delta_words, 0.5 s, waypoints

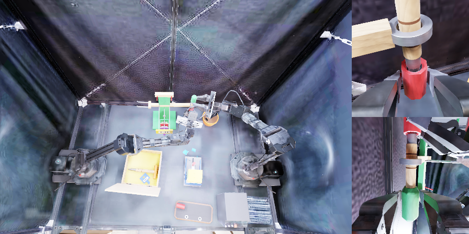R 154 974 555, -96 10 24, -24 3 -97, 28. L 146 1079 553, 17 24 95, 98 5 -19, 23. Camera 1229, 5 91 42, 100 -5 0

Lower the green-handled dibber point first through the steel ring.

R left 1 down 2 tipaway 0 close 28 L right 1 up 20 away 2 tipright 2 close 23
